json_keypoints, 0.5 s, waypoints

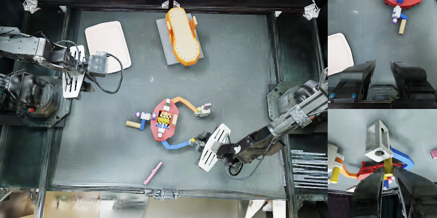R -144 -85 75, 26 44 -86, -85 52 1, 12. L 2 240 199, 0 -32 -95, -100 0 0, 25. Camera -284 22 937, 28 0 -96, 2 -100 1
{"right": {"points": [-175.3, -137.2, 178.8, -130.6, -93.0, 75.3, -158.1, -76.3, 75.5]}, "left": {"points": [2.9, 278.3, 312.9, -19.8, 240.3, 199.2, 24.7, 240.3, 199.0]}}

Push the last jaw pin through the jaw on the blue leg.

{"right": {"points": [-172.7, -138.2, 168.6, -131.8, -93.6, 64.5, -148.7, -82.9, 64.3]}, "left": {"points": [2.9, 278.3, 313.0, -20.1, 240.3, 199.3, 24.9, 240.2, 199.1]}}
